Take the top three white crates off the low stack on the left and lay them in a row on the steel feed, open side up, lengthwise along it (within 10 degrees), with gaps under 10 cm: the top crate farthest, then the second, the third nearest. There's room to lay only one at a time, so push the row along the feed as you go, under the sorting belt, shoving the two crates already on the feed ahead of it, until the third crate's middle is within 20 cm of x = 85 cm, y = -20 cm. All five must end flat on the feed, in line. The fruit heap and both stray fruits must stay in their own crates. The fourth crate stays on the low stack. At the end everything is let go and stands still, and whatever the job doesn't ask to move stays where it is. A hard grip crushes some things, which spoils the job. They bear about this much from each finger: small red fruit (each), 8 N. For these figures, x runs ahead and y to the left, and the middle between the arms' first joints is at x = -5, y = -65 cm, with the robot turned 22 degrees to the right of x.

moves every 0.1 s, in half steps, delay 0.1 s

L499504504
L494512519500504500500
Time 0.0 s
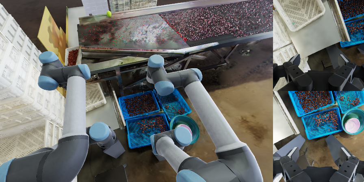C556 R524673357500600502600500491085 L389674364499600501600501494085

L488528539500510500500
L478548566502516501500
L469572589502524501500
L459598610503530503500
L452626627503536503500
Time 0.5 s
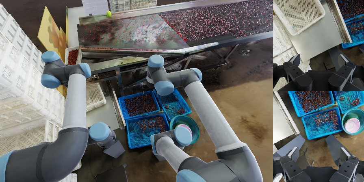C556 R524673357500600502600500491085 L387678371499600502599501488085

L444652636503540503500
L442678640503544503500
L437702636503548503500
L437724627503552505500
L452678590502542504500
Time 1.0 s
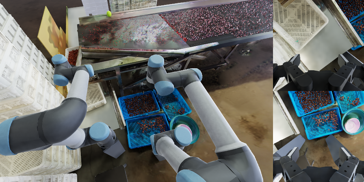C556 R524673357500600502600500491085 L379701392498600504594503467085

L454692579502544504500
L456706565502546504500
L453730555503550505500
L454750542503554505500
L466698524502542504500
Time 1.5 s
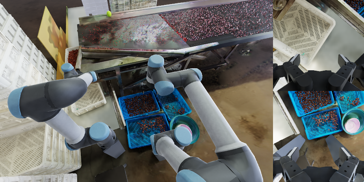C556 R524673357500600502600500491085 L371731406497600507583507445085

L469700508500542506500
L475700492502542507500
L478710479502544507500
L483712465502546507500
L488702453502546507500
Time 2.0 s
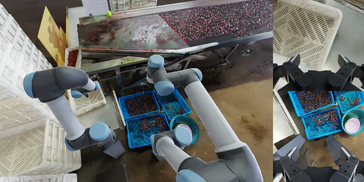C556 R524673357500600502600500491085 L366762409495599510568510427085

L491686445500542506500
L497662442500538506500
L501636443500532506500
L502608449499526504500
L504578459499520504500
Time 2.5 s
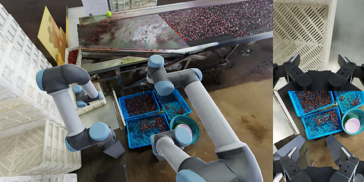C556 R524673357500600502600500491085 L365790402494599512549514414085

L502550470499512502500
L503530479499506502500
L502516486
L502510488
L501506490
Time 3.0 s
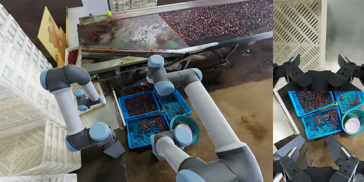C556 R524673357500600502600500491085 L365795399493599513545514412085

L502504491
L501504493
L500502494
L500502497
hold
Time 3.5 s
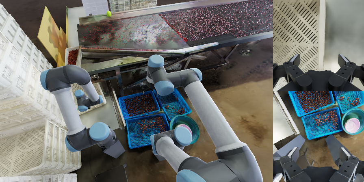C556 R524673357500600502600500491085 L365796398493599512545514412085

hold
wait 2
L499512502500500500460
L499524502500500500460
L499534504500500500460
L498542506
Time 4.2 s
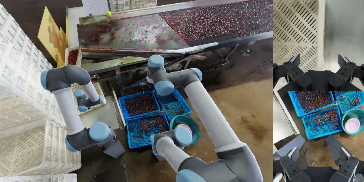C556 R524673357500600502600500491085 L365797398494599512545514412079

L498544506500500500469
L498546506500500500483
L498548509
L498546509
L499534507503500500460
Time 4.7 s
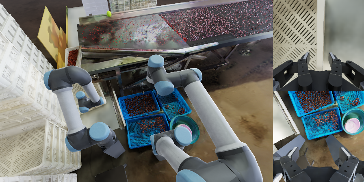C556 R524673357500600502600500491085 L365805398494599511545513412042

L498522506504500501460
L499512504506500502460
L499504504506500502460
L499500504506502502469
L499496504506502502483
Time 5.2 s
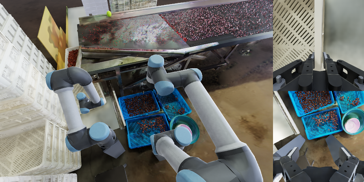C556 R524673357500600502600500491085 L365808398493599513545515412016

L499490504504500501484
L499484507503500503484
L486486504502504501490
L475486502500506500490
L464488499500510500490
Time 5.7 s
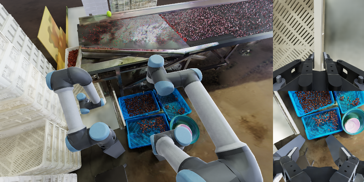C556 R524673357500600502600500491085 L365807398493599514544516412017

L456490497500512500490
L453490497500514500490
L451492495498514499490
L450492494498514499490
L454492495498514499490
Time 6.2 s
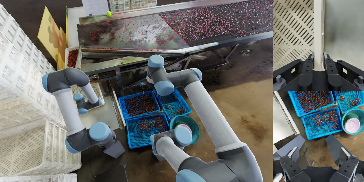C556 R524673357500600502600500491085 L359807397494599514539515409016

L458492509500512500490
L461490522500510500490
L464490533500508500490
L465490541
L465490544
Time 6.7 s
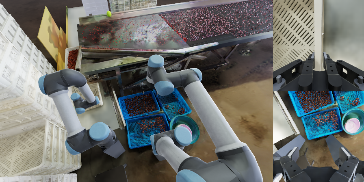C556 R524673357500600502600500491085 L353807397495599513534513407016

L466490547500504500490
L472490539
L477492543
L480492546
L480492551
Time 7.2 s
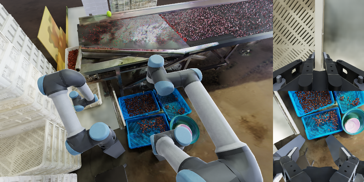C556 R524673357500600502600500491085 L349807402496599511532512406016

L480492554
L481492560
L482492561
L481492563
L484490560
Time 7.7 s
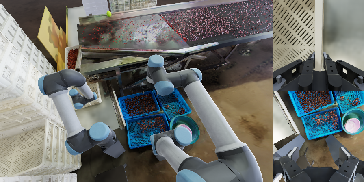C556 R524673357500600502600500491085 L346807408496599511532512406016

L484490560
L484490560
L482490561
L482492561
L483492564
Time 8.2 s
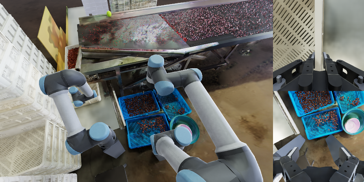C556 R524673357500600502600500491085 L344807414496599511532512406016

L483492564
L483490564
L484490560
L484490560
L484490560
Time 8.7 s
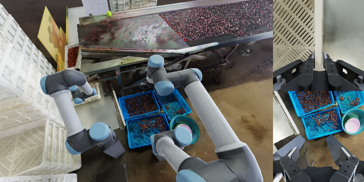C556 R524673357500600502600500491085 L342807421496599511532512406016

L485490561
L484490562
L485490564
L484490565
L484490565
